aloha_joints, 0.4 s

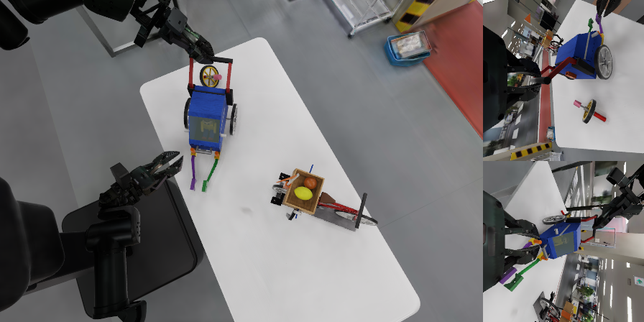R joints -10 -19 75 -106 -20 16 -55, 342 121 103, 89 33 -32, 39 -91 13, 19. L joints -42 63 -28 -88 -118 -54 30, 569 327 242, 53 -55 -65, 51 81 -28, 16. Camera 449 -166 899, 10 22 -97, 91 -42 0
[-0.725, 1.093, -0.486, -1.544, -2.061, -0.945, 0.531, 0.17, -0.175, -0.323, 1.304, -1.857, -0.351, 0.281, -0.963, 0.21]

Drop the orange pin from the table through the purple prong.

[-0.670, 1.128, -0.448, -1.654, -2.019, -0.940, 0.439, 0.00, -0.175, -0.324, 1.304, -1.858, -0.350, 0.281, -0.963, 0.22]
